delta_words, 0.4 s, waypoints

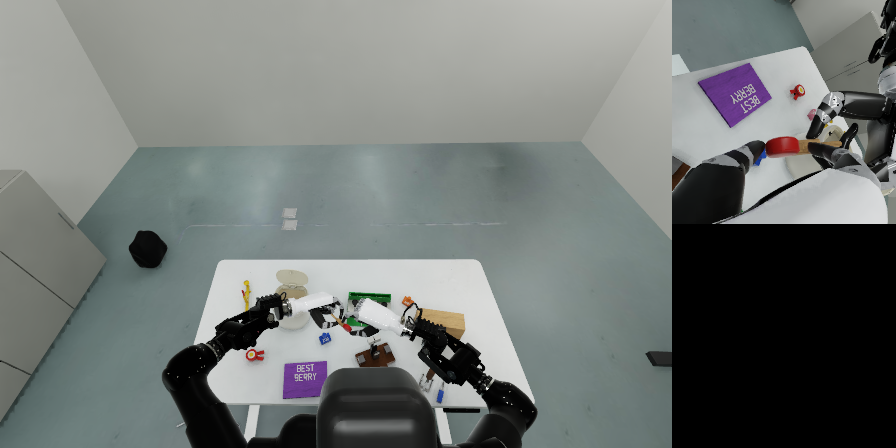R 8 953 449, -83 53 -18, -54 -68 50, 38, tips -25 131 202, -32 184 214, -39 127 163, -60 130 156, -81 134 150. L -18 945 468, 74 46 -50, 62 -15 77, 11, tips 28 119 189, 30 168 199, 37 127 148, 58 132 141, 79 136 135. Camera 1126, -2 73 68, 100 3 0

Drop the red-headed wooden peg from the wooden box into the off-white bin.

R right 5 up 4 away 1 tipaway 0 open 7i500501500 L right 0 tipaway 0 close 11t500500500
